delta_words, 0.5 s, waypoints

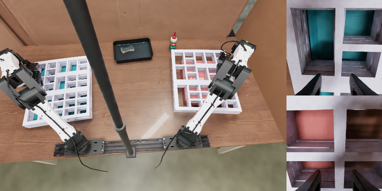R 444 776 530, -2 100 5, 100 3 -3, 38. L -598 766 476, -1 100 7, 99 0 16, 35. Camera 873, -1 88 47, 100 1 0

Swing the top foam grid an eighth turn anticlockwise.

R right 4 up 26 away 3 tipright 1 open 1 L right 4 down 24 near 1 tipaway 0 close 1
